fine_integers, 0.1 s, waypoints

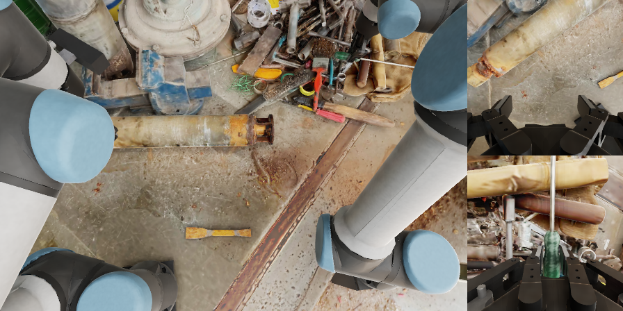R 605 -377 96, 0 1 -100, -95 31 0, 22. L 332 313 306, -1 2 -100, -65 -76 -1, 85. Camera 63 68 767, 35 -4 -94, -13 -99 -1
60464,-37701,9589,-18507,25379,94,2198,33190,31276,30598,-29350,10770,186,8490

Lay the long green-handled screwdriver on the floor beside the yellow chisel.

60481,-37732,11355,-18410,25435,44,19,33186,31278,30592,-29350,10769,189,8488
